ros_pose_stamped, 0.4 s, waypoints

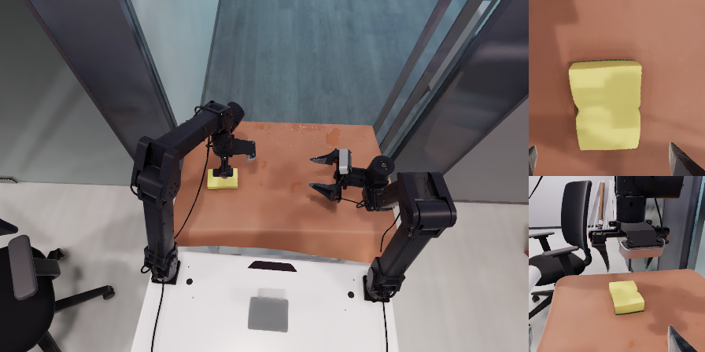R 294 -103 188, 7 100 0, 100 -7 -2, 83. L 340 175 110, -2 1 -100, -99 -12 2, 84. Camera -164 26 975, 48 2 -88, 8 -100 2
right_pose: {position: {x: 0.2937, y: -0.1031, z: 0.1878}, orientation: {x: -0.521, y: -0.480, z: -0.512, w: 0.486}}
right_gripper: {position: 0.0834}
left_pose: {position: {x: 0.3402, y: 0.1753, z: 0.1099}, orientation: {x: 0.749, y: -0.662, z: -0.012, w: 0.003}}
left_gripper: {position: 0.0837}

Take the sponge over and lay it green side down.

finished: true
